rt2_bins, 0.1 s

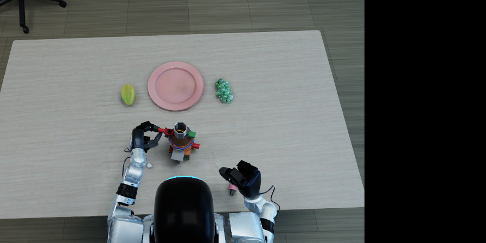R 178 -122 207, 32 93 -16, 10 14 99, 24, tips -52 67 119, -49 97 126, -62 41 42. L 343 81 132, 35 -86 -37, 93 37 3, 0, tips 4 86 127, 3 88 124, 45 43 58. Camera -10 0 1082, 38 0 -92, -4 -100 -1

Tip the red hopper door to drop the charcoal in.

0 128 128 128 128 128 128 173 128 128 128 128 128 128 128 128 128 128 126 133 128 128 128 255 128 128 128 128 128 128 128 128 128
